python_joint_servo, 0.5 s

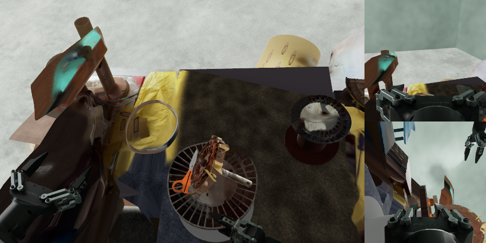R joints -146 -48 61 117 -9 -10 55, 378 54 164, 42 91 0, 14 -6 99, 35. L joints 122 -34 -110 -140 -90 34 -2, 421 326 373, 92 -26 -29, -27 -96 0, 104. Camera 159 -2 925, 53 17 -83, 9 -99 -14
right.servo_j([-2.549, -0.844, 1.067, 2.037, -0.162, -0.168, 0.968])
right.gripper.move(0.035)
left.servo_j([2.126, -0.597, -1.920, -2.435, -1.563, 0.594, -0.030])
left.gripper.move(0.104)

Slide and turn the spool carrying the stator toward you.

right.servo_j([-2.781, -0.917, 1.251, 2.164, 0.045, -0.618, 1.030])
right.gripper.move(0.036)
